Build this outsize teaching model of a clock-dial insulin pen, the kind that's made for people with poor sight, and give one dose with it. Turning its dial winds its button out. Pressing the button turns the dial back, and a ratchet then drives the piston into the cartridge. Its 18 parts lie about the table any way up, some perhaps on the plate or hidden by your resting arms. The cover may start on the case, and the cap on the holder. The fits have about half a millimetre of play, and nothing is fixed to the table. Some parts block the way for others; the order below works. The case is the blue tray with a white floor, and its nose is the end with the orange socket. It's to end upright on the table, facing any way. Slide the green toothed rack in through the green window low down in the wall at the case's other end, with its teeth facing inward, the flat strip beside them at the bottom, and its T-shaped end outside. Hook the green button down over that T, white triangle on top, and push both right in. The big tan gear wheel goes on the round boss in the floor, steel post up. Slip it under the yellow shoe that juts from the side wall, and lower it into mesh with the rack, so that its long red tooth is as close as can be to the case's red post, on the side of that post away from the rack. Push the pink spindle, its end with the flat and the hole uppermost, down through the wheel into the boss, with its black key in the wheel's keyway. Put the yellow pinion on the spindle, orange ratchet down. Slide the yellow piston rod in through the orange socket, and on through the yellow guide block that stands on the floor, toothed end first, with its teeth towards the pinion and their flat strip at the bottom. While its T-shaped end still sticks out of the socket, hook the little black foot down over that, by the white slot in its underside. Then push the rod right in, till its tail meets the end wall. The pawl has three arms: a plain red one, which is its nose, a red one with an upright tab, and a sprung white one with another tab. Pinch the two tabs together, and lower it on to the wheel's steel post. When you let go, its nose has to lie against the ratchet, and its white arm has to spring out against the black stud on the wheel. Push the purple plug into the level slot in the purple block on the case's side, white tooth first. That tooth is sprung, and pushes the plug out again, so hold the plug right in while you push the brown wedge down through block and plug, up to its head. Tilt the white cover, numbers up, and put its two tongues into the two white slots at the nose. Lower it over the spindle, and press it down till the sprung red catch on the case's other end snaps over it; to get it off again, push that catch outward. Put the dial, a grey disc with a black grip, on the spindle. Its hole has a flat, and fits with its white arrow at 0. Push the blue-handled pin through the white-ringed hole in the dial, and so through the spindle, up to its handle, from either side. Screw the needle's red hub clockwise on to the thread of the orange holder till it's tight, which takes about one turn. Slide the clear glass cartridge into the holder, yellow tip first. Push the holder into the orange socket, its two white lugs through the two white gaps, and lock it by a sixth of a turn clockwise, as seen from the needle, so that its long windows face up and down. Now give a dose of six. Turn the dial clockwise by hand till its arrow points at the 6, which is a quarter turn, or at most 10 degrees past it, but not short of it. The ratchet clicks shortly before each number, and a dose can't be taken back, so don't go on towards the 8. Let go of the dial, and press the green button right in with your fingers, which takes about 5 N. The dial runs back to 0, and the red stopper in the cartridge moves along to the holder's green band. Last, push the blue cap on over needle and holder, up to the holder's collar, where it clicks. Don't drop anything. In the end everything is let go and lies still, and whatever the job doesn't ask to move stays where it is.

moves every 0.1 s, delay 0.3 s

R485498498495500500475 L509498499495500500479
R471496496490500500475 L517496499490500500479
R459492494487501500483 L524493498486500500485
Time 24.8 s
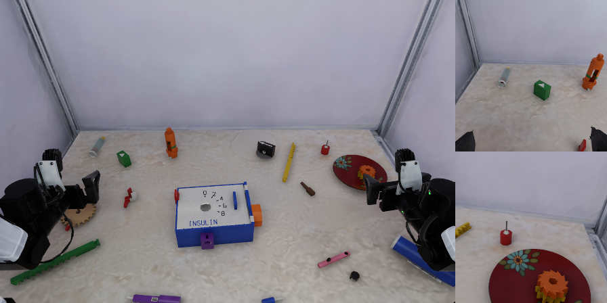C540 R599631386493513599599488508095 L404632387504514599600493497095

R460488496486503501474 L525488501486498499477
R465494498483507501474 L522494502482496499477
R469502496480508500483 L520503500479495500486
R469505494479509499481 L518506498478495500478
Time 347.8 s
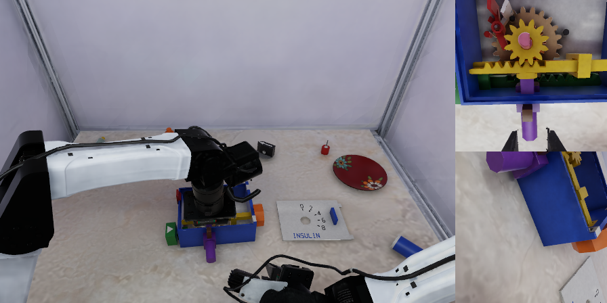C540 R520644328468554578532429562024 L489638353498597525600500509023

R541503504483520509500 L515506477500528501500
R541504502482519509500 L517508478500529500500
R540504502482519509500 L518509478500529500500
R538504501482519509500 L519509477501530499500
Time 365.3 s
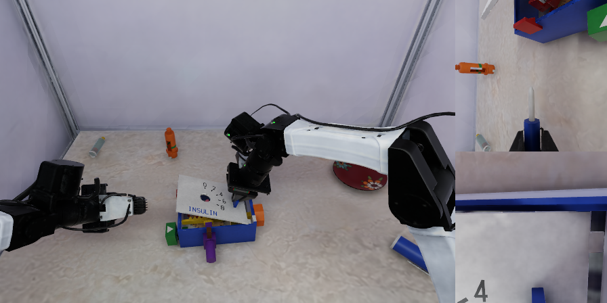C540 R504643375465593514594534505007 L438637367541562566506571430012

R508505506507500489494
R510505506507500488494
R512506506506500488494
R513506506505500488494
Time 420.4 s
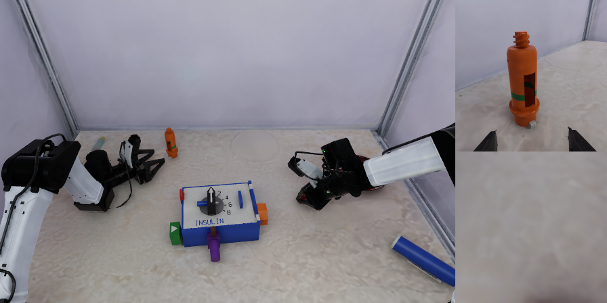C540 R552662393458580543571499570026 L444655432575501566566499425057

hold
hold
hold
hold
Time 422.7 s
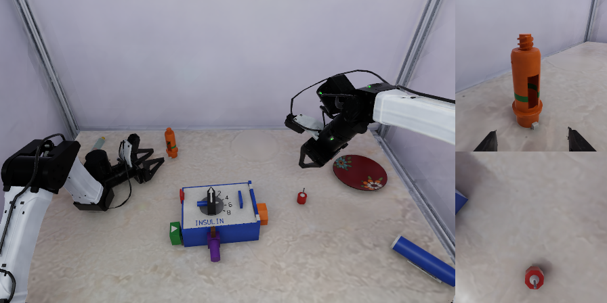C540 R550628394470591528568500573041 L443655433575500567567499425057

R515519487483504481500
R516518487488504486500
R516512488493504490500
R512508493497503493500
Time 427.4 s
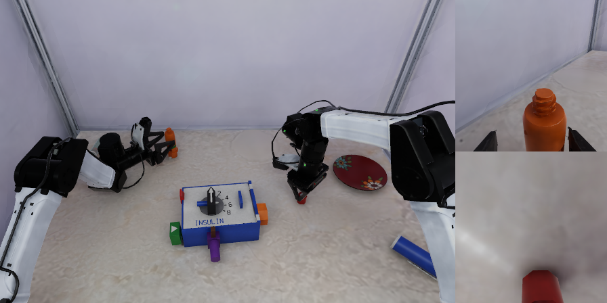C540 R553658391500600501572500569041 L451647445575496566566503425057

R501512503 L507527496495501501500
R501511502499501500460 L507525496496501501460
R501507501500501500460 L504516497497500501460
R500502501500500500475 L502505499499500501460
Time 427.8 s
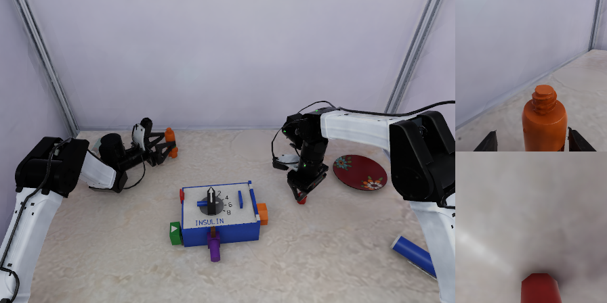C540 R553659391500600501572500569041 L452649445575497566566502425057

R500502500500500500477 L500502500499500500469
R500502500500500500477 L499502500499500500469
R500502500500500500477 L500502500499500500469
hold
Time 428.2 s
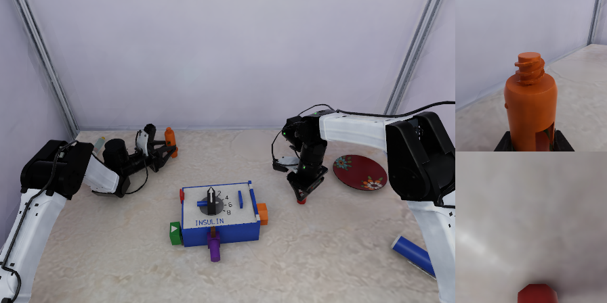C540 R553660392500600500573500569024 L453654444575500566566500425032

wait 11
R500486500
R500471500
R500462500
R494456497504492501490
R490455492508485502490
R488455484509478503490
R485449482512473504490
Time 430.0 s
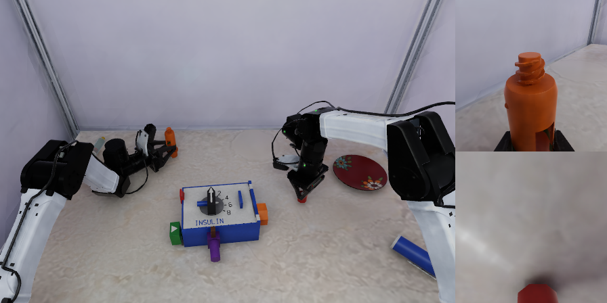C540 R553658392500600500573500569024 L453654444575500566566500425032

R480448487514472506490 L499486499
R481452490514473506490 L500471499
R484460493512477505490 L500462499
R486464492511479504490 L506456487500502502490
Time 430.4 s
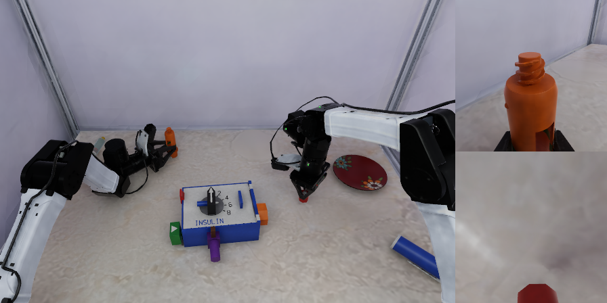C540 R552652387499600502562499579024 L453654444575500566566500425032

R486465492511479504490 L513448477503505504490
R485463490511479505490 L519441468506508506490
R487465494510483505490 L518442476510507504490
R487464494511483505490 L519442474511508505490
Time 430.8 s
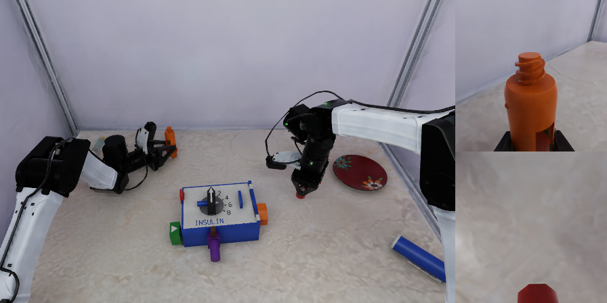C540 R549646384495599509545495589024 L453653443575507566566495425032

R486464493510482505490 L518447471510509505490
R484464489510480505490 L520450463507510507490
R483461488511479506490 L523444461508511507490
R483461487511478506490 L525439460510512507490
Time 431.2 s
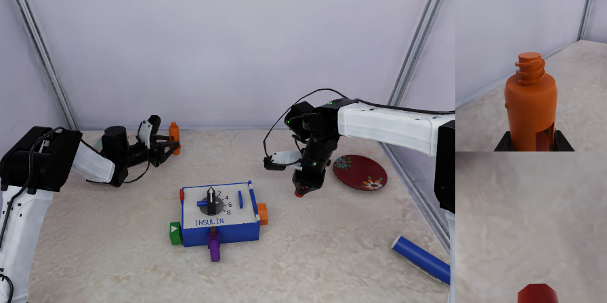C540 R547642382492599513533490594024 L458644436578511562562497422032

R483461487511478506490 L524440460510512506490
R485466491509483506490 L516455470509510504490
R485467490509483506490 L515461468507509505490
R485468489509482506490 L517464465506510505490
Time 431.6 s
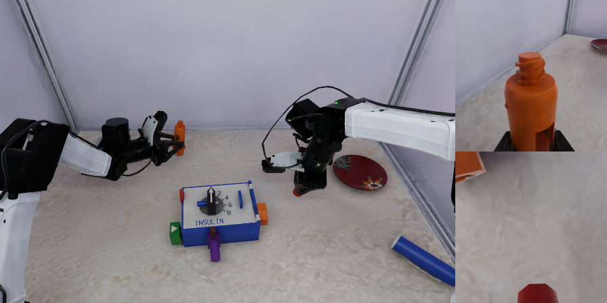C540 R545637379487598517518485597024 L465635426581518555556501417032

R484465486510480506490 L520462458505511506490
R482462485510478507490 L525456454507512506490
R482461486511478507490 L526456453508513506490
R483462486511478507490 L524463452507513507490
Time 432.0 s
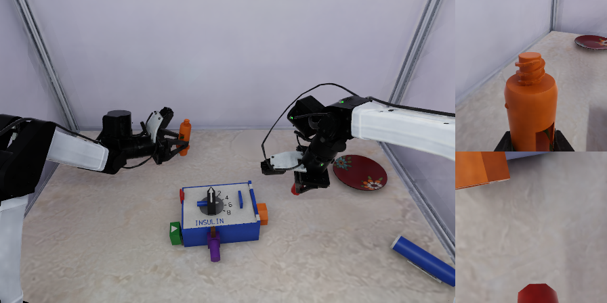C540 R543634377483597520505481598024 L469630418584524549550503413032

R483463485510478507490 L523474453505512508490
R483463484510477506490 L522481452504512508490
R483463484510477507490 L522484452504511508490
R486468487509482506490 L514485466505508505490
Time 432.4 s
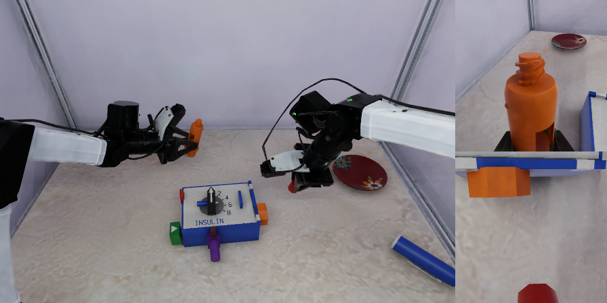C540 R540629374477595523490475596024 L478621406587529539539507408032

R486468486509482506490 L513484467506508505490
R486468485509482506490 L514484466506508505490
R484466483509479507490 L518484460506509506490
R486468485508483506490 L516480467506508503490
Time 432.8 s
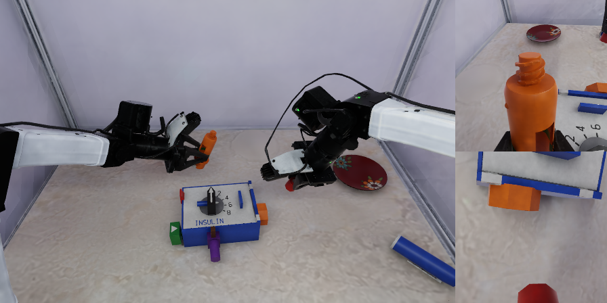C540 R538624371471593523475469592024 L486621393588538529528508404032

R487467485509483507490 L516480467506508503490
R486467484509482506490 L514481469506508503490
R485465482509479507490 L518480464506509504490
R487468485508483506490 L516476472507508502490
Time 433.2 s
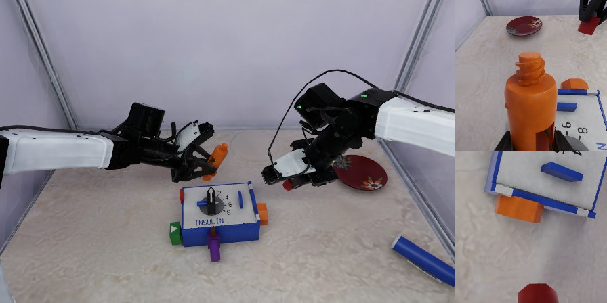C540 R536621368467591523464465587024 L492622383586546521519508402032

R487466485508482507490 L518472471508508501490
R487465484509482507490 L519469473508508501490
R485461481510479507490 L523467468508509501490
R487463483509483507490 L520466475509508499490
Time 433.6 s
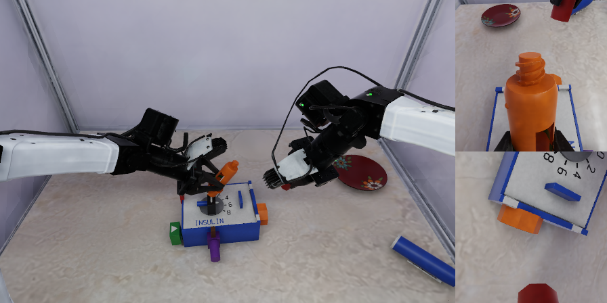C540 R534618366462590523454461580024 L496625372583554512510506401032

R486461482509481507490 L518475477508507498490
R486459481510480508490 L516485479508507499490
R486458481510480508490 L517488480507506498490
R484451479511476509490 L514486486507505497490
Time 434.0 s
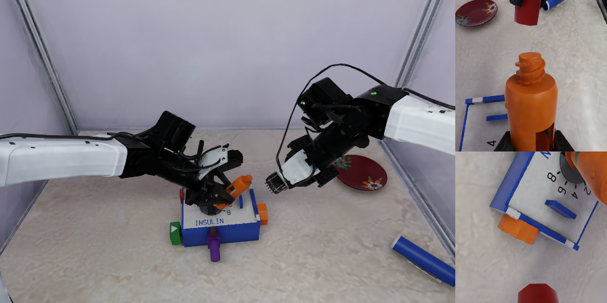C540 R532616363458588521445457571024 L502625362580560505501506400032

R483448478512474509490 L510483495506504495490
R485452480511478509490 L504482503506501494490
R484458479511478508490 L504482505506501494490
R485463478510479508490 L504481506506501494490
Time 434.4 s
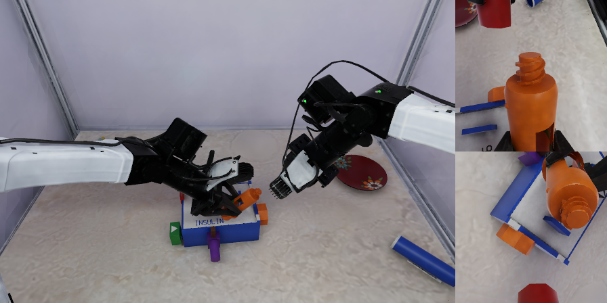C540 R529612360453587518436453560024 L505627355577563501496507400032

R484463480509480508490 L503481506506501494490
R486464483508484508490 L504481505506501494490
R487467487507487508490 L505482504505501494490
R488474488506490507490 L504483503504501494490
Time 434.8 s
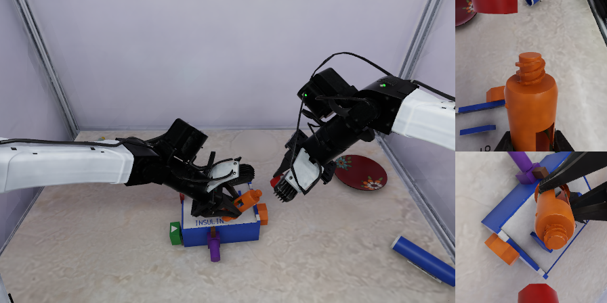C540 R526608357448584515428448546024 L505627355577564501495508400032

R487477490505492506490 L503485502503501495490
R486480491505493506490 L501489501502501497490
R485482492505493507490 L500495500
R487482494505494506490
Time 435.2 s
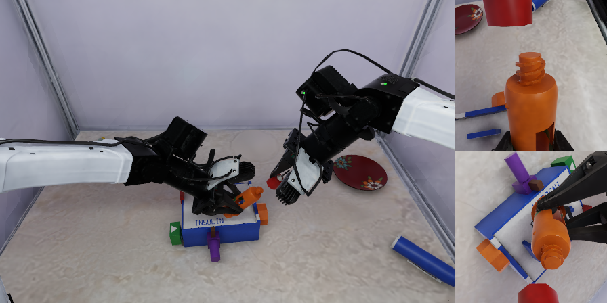C540 R524607356446583513425446538024 L506625356579561503495511401032

R489483494504494506490
R491484493503495505490
R492485493502495505490
R493485493502495505490
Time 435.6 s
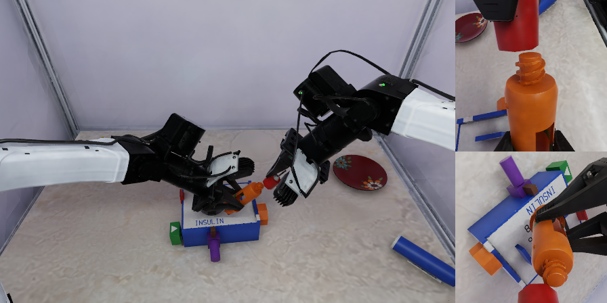C540 R522606355444582513425444535024 L507622356580559504495514401032

R493485493502495504490
R494486494502496504490
R495486495502497504490
R496486497502498503490
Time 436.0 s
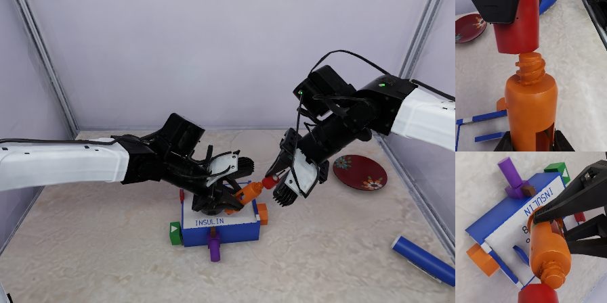C540 R522606355444582513425443534024 L507622356581559503495513401032

R498488499502499503490
R500490500 L500502499
R502495500 L500504499
R502498501 L500504499
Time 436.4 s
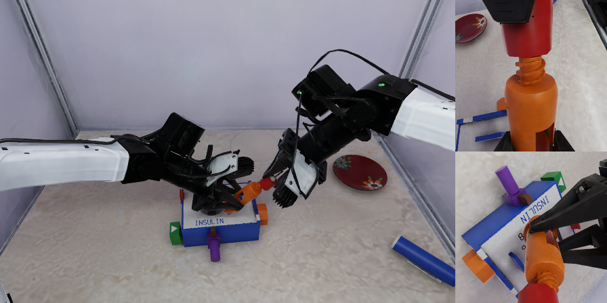C540 R520604354441580511425441532024 L507622356581559504495513401032

R502499501 L500504499
R502500501 L500504499
R502501501 L500504499
L500504499
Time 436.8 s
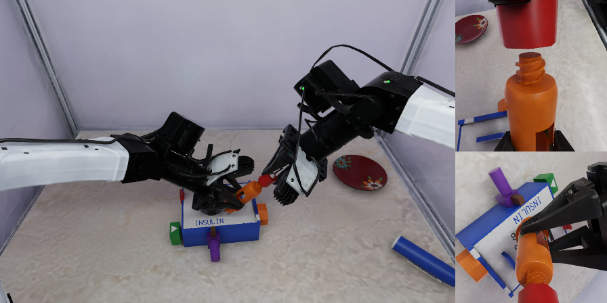C540 R520602353440579512426440530024 L507621356581559504495513401032

R501501501 L500503499
R501501501 L499503499
R501501501 L499504499
R501501501 L499503500
R501501501 L499503499
L499503500
R500504501 L500503500
R498506501 L500503500
R497507502 L500503500
R496509502 L500502500
R495511503 L500502500
R493514503
R493515502
R495516501
R496518500498501498490
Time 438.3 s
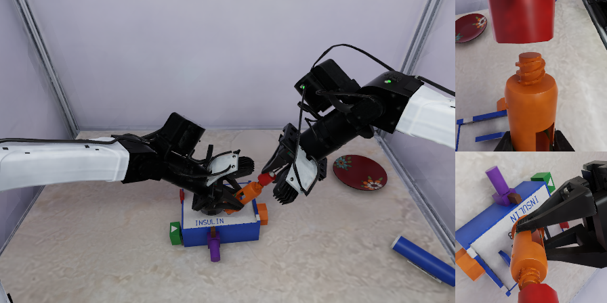C540 R519601354439578513427438530024 L507622356580559503495513401032

R497518500497501497490
R498518499497501497490
R498516499497501497490
R498516500497501497490
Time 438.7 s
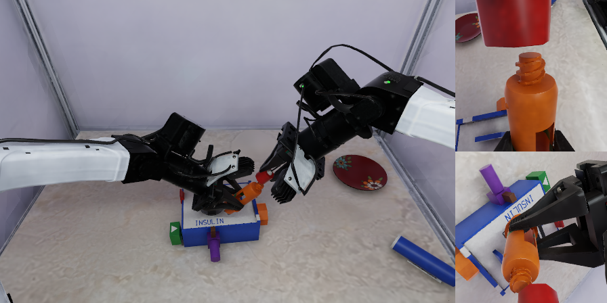C540 R518601354438577514428437528024 L507622356580559503495513401032

R498512501498501498490
R498508501
R499505501 L500498500
R499503501 L501496501
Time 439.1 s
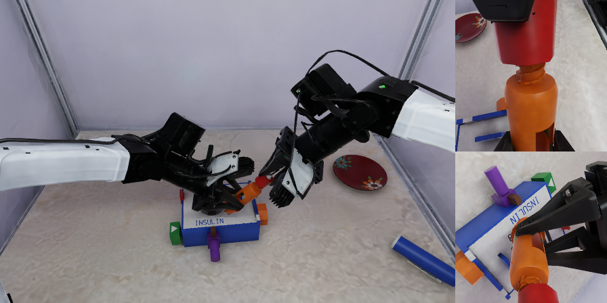C540 R518604354440579513427439530024 L507622356580560503494513401032

R500502501 L501495501
L501495501
L501495501
L502495501
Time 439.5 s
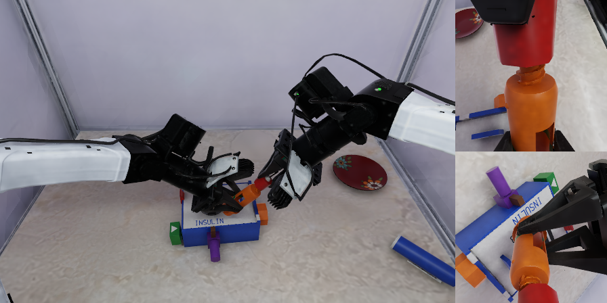C540 R518605354440579513427439531024 L506623356579561503495512401032

L502495500
L502496501
L502496500
L502496500
R504498499 L501496501
R507495499 L501496500
R507496499497498501490 L501495500
R508498499495496502490 L501496500
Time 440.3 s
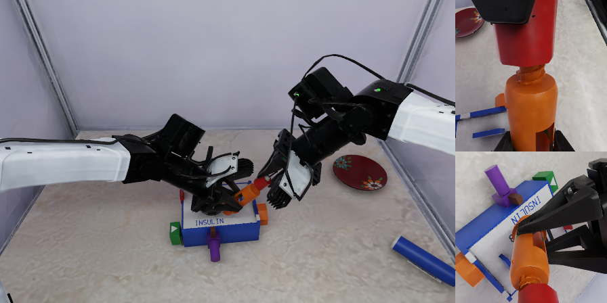C540 R518605354440579513427439530024 L506624356579561503495512401032

R507498498495496502490 L501496500
R505498497496497502490 L500497499
R504496497498498501490 L499499498
R504495497 L498500497
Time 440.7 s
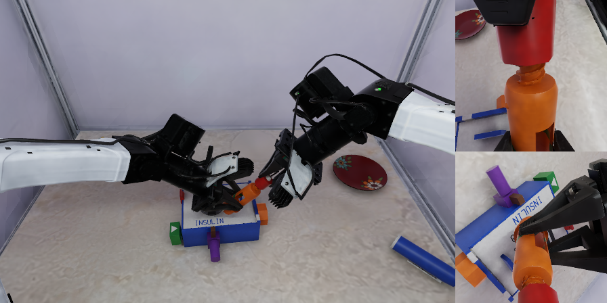C540 R518605355439579512427439531024 L506623357580560504495513401032

R504495497 L498500498
R504495497 L498501498
R504495497 L498500498
R504496498 L498501498
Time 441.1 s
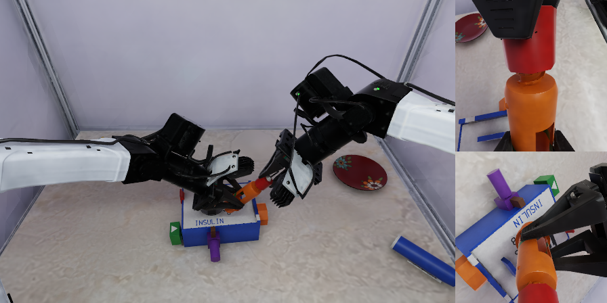C540 R518606355438578510427439531024 L507622357581559504495514401032

R503496499 L498501499
R503496499 L498501499
R503496500 L498502500
R502496501 L498502500
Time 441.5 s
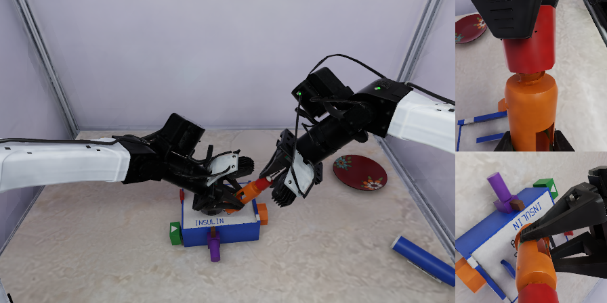C540 R518605354437578508427438531024 L507622356581559504495513401032

R502497501 L498502500
R502498502 L498502500
R501498502 L499501501
R500497503
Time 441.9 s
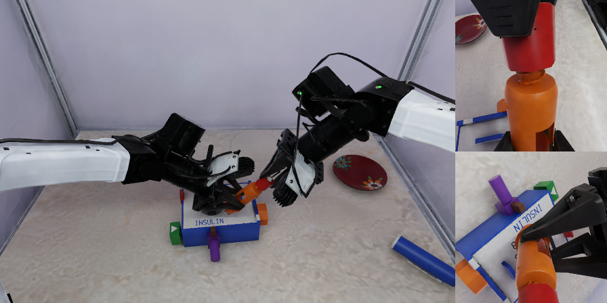C540 R519605354437578507427439531024 L507622356581559503494513401032

R497496502502500502490 L501499502
R495495502503499502490 L501499502
R495495502503499503490 L501499502
R495493499505501503490 L501499502
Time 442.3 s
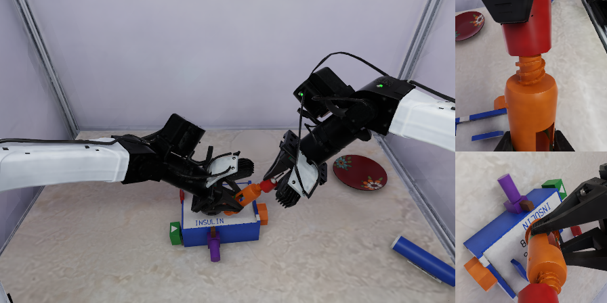C540 R521606353440580506426441533024 L506623355580560502494512401032

R496491497507503503490 L501499502
R497493497506503502490 L501499502
R498498495503502501490 L501499502
R498504497 L501499502
R499509498 L501499502
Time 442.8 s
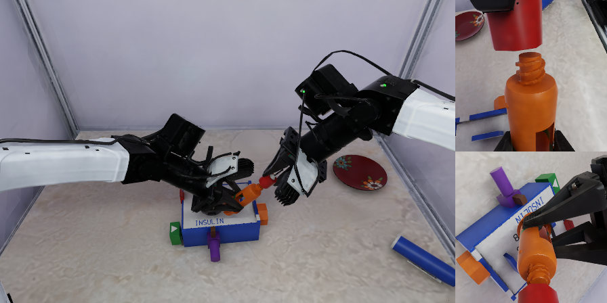C540 R520604354439578511427438530024 L506623355580560502494512401032

R498510497 L501500502
R498509496
R498508496
R498504498
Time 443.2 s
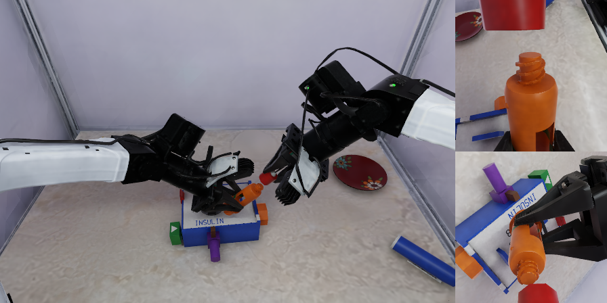C540 R520602354438577515428437529024 L506623355580560503494512401032

hold
hold
hold
hold
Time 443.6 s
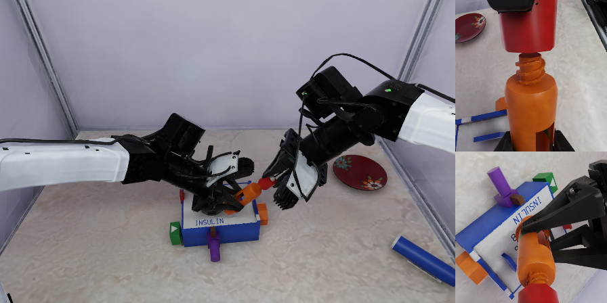C540 R520604353439578513428438530024 L507622355580559503494513401032

R499502500
R499503499501500500490
R498505500
R497505500
R496503501
R494505501
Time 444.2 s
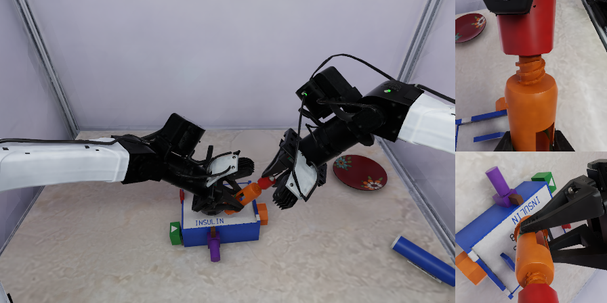C540 R519604353438578514428438531024 L507622355580559503494513401032

R495505501
R495505500 L501500498
R496504499 L502499498
R496504499 L502499498
